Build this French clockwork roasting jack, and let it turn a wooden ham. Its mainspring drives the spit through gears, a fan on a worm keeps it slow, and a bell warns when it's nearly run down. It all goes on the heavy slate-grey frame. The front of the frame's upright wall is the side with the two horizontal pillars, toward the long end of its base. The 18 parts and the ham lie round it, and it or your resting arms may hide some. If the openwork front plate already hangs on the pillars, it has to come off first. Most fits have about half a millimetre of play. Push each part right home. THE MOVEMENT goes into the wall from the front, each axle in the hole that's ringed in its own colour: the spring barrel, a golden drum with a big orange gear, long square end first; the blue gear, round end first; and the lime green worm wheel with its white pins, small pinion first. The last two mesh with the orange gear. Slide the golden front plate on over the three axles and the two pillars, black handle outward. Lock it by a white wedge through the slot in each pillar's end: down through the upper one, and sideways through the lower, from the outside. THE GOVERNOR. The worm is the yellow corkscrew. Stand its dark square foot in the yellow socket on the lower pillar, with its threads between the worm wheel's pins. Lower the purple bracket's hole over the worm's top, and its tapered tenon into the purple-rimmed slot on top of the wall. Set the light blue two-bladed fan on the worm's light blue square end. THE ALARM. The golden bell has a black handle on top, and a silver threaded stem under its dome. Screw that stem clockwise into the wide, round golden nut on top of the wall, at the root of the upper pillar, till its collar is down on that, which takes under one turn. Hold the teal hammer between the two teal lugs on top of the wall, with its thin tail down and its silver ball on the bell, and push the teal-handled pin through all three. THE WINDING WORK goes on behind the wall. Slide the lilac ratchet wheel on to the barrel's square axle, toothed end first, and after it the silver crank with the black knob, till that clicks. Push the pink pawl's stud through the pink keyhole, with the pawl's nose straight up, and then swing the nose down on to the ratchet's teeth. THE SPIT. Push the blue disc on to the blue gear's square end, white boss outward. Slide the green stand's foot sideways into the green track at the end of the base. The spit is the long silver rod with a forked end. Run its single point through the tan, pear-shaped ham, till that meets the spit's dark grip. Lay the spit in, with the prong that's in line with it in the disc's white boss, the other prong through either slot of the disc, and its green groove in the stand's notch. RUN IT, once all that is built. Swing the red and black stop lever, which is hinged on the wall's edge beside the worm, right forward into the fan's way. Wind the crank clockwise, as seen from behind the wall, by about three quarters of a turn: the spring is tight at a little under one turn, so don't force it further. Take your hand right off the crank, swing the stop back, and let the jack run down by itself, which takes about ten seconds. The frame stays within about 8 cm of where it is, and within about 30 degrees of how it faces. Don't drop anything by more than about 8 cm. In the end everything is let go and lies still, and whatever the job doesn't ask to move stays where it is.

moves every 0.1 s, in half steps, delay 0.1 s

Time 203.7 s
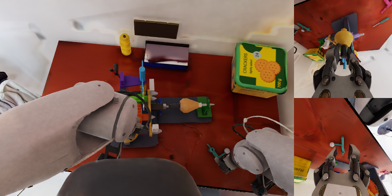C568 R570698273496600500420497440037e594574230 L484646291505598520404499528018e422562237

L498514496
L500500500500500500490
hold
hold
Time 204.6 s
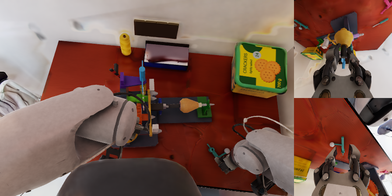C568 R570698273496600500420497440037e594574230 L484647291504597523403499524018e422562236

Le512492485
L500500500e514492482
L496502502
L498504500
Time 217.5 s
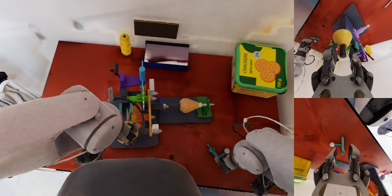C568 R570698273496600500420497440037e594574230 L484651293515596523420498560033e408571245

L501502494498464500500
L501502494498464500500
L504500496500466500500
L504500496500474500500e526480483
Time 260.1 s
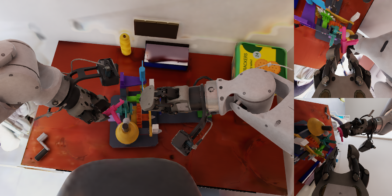C568 R499628301406533505467406505032e598580237 L477640295548588492537472411015e403569236

R506498495515494494500 L524496497508512503490e503502510
R504498498514496496500 L520496498506510503490e499504510
R504498498510498497500 L514496498504508504490
R504500498506498497500 L508492501504506502490
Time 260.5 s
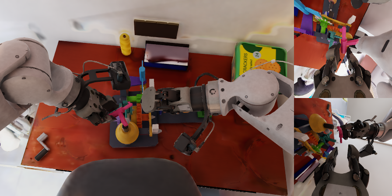C568 R500627300407536505464407494032e598579235 L482639294545589492530477408015e405568237

R502500498506498497500 L504488502504504502490
R502500498506498497500 L502486502504504502490
R502500498506498497500 L504484502
L504486502502502502490
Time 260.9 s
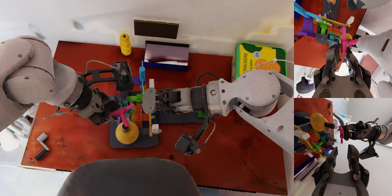C568 R500627300407537505463408490032e598578234 L482638293543590492528479406015e406568237

L502492502e494504505
L502494502e490506505
L500496502
L500498502
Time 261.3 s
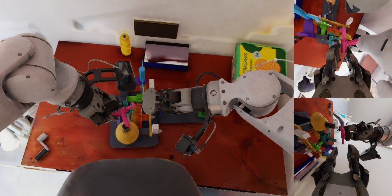C568 R500627300407537505462408489032e598578234 L483636293543590492527479406015e405568238

L498498504
hold
hold
hold
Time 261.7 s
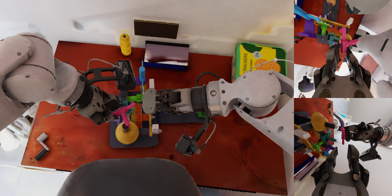C568 R500627300407537505462408489032e598578234 L483636294543590493527480406015e405568238

hold
R486504502
R474510501
R476510499
R480510498
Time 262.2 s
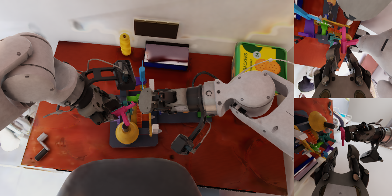C568 R498628300408538506462408489032e597578235 L483636294543590493527480406015e405568238

R480508500
R480508498
R482508498
R488506497
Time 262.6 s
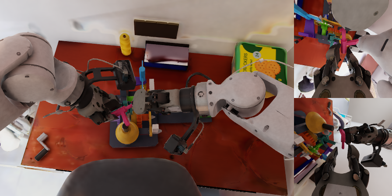C568 R494630300408538506462408489032e595577238 L483636294543590493527480406015e405568238

R488506499500498500495
R486504500500498500495
R484506500
R490502499500500500472
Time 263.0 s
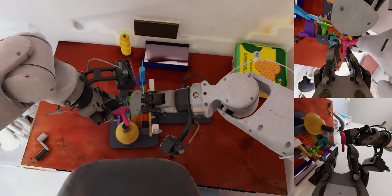C568 R492631300408538505462408489028e593577239 L483636294543590493527480406015e405568238

R494502501500500500473
R498500500500500502485
R498500498500500502493
R498500498500500500493
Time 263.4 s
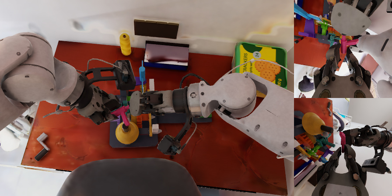C568 R491631300408538505462408488009e592577240 L483636294542590493527480406015e405568238

R498500498500500500493
R500500500
R500498500
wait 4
L502500500500500500526
L500500500500500500526
L500500498500500500521
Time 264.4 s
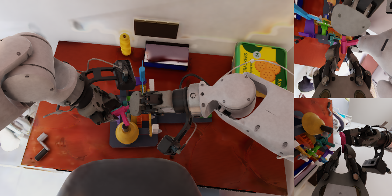C568 R491631300408538506462408488009e593577240 L483636294543590493527480406027e405568238

L498500498500500500505
hold
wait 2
L496496500
L494490501
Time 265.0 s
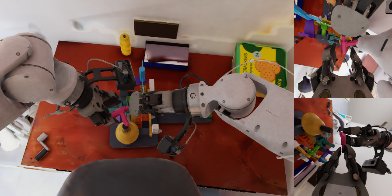C568 R491631300407538505462408488009e593577240 L483636293543590493527480406040e405568237

R502500502492500501493 L492478503510498499500
R504500504484502500493 L490468505518496500500
R505502508472504501493 L492468501528496499500
R507502509464504502493 L494470499536494496500e456508446
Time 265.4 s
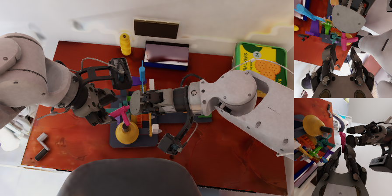C568 R491631300407538503462407497009e592577241 L482632294543590502529488405040e402568233

R507504511462504502493 L497478494537496492500e446518448
R507504511462504502493 L503482492535500490500
R507506509462504502493 L501490494533502488500
R507506509462506502493 L500492496531504487500
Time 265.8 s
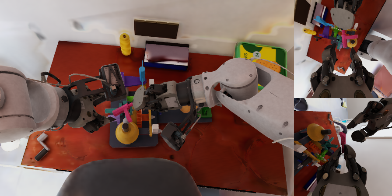C568 R493631302407536496464410523009e592579245 L481628294548584526531511406040e393571223

R507506509462506502493 L500496496529506485500
R507508509462506502493 L500498498527508485500
R507508509462508502493 L500502500524510483500
R509508509462508502493 L500502504524512481500e444566502
